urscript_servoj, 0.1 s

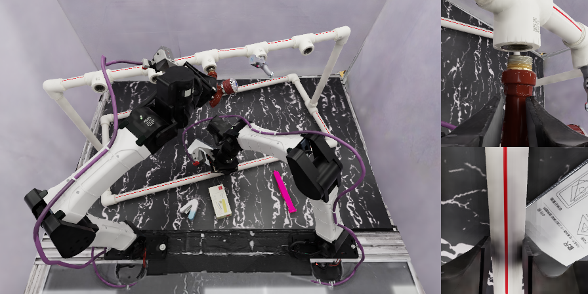R joints 47 119 87 -48 -20 -56, 267 12 22, -11 35 -93, 97 26 -2, 25. L joints -43 82 87 -21 -30 -57, 365 56 377, 96 -20 -22, 4 -66 75, 20. Camera -121 22 852, 51 1 -86, 0 -100 -1
servoj([0.8123, 2.0769, 1.5254, -0.8303, -0.3413, -0.9854]) # right
rq_move(186) # right
servoj([-0.7457, 1.4259, 1.5205, -0.3609, -0.5222, -1.0031]) # left
rq_move(199) # left

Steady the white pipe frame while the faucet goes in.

servoj([0.8117, 2.0713, 1.5319, -0.8308, -0.3379, -0.9860]) # right
rq_move(255) # right
servoj([-0.7471, 1.4332, 1.5276, -0.3615, -0.5291, -1.0029]) # left
rq_move(255) # left
